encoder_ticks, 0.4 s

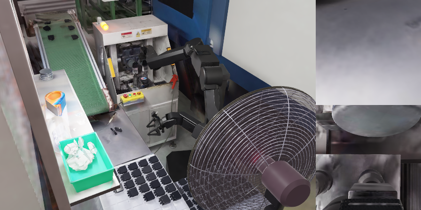R joints -61 28 -94 -58 65 17 57, 330 -759 132, 15 -44 -89, -95 -32 0, 76. L joints 0 -38 -42 121 23 51 -34, 372 217 120, 88 -1 -47, -1 -100 0, 75. Camera 468 1565 1235, -9 -82 -56, -99 11 0
1351,2364,980,1391,2785,2237,2696,76,2052,1620,1568,3430,2304,2623,1658,75

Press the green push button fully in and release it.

1321,2352,1003,1321,2790,2273,2733,80,2052,1620,1568,3430,2304,2623,1658,76
